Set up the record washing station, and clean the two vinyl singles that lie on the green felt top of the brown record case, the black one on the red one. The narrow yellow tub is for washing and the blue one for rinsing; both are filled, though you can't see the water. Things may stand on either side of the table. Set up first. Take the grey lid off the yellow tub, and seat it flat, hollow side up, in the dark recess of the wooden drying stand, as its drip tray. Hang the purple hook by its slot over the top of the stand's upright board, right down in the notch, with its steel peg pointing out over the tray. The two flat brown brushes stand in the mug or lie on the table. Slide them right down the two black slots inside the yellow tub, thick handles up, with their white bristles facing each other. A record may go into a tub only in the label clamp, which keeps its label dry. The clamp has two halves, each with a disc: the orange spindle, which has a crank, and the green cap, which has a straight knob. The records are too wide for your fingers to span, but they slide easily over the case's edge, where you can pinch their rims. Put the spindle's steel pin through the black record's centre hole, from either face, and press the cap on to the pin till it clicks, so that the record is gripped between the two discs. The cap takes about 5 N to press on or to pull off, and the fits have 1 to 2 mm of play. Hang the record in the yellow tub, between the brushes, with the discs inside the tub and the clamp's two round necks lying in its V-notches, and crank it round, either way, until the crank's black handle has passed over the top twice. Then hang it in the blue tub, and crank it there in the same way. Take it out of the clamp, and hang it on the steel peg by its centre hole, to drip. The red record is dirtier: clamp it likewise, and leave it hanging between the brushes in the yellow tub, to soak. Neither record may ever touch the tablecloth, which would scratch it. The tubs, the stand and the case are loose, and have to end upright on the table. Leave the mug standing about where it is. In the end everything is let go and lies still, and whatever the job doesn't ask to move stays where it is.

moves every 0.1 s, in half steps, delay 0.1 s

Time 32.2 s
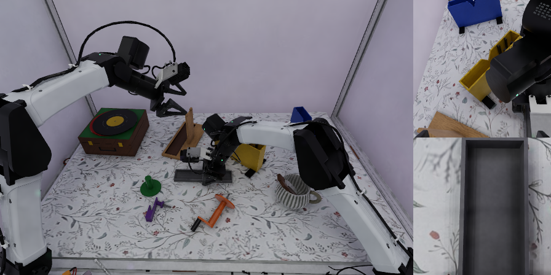C540 R493659381456590500501500600065 L479590400579557522508526404077

R605368494532552484484 L500500502504500502500
R614370489540562486478 L493546491495502509495
R615374495547568491488 L484590478488504517495
R616396489551570494487 L475628469483504522500
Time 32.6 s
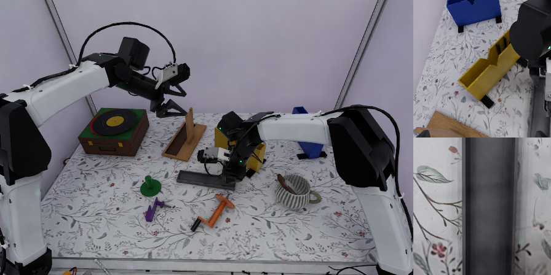C540 R512651374471595512518493598043 L478593399578559521508524403075

R619414483551570494493 L472638467485506526500
R620420473551574492493 L473626473491506525500
R620420469551578490500 L474614479497508526500
R592394468558582488500 L476612483497508524500
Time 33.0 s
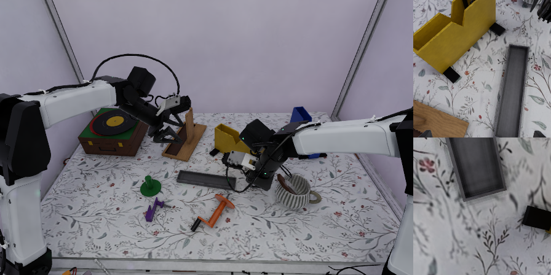C540 R533645364488594532542475587031 L474616391571570508503508400073

R566374465562586489500 L478616485497508524500
R543378463562584489500 L481614490495508524500
R539394458560584489500 L483614490496506522500
R540414468555578490500 L487608492494506521500
